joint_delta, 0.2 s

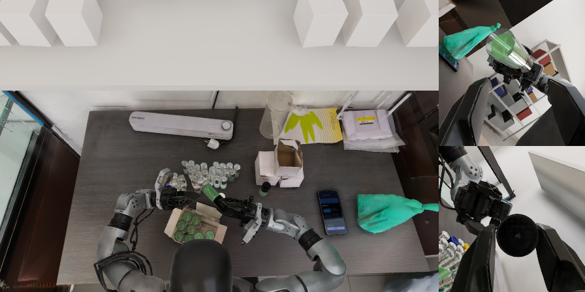R joints -40 -66 43 -6 2 -52 -3, 238 -31 235, 22 96 19, 48 -28 83, 30. L joints -53 55 -34 20 -93 54 -72, 262 51 213, -6 -96 29, -50 28 82, 51. Camera 53 -16 1038, 42 -1 -91, 0 -100 1

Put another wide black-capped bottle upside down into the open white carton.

R515577443548364428413470 L477477493572446571482501
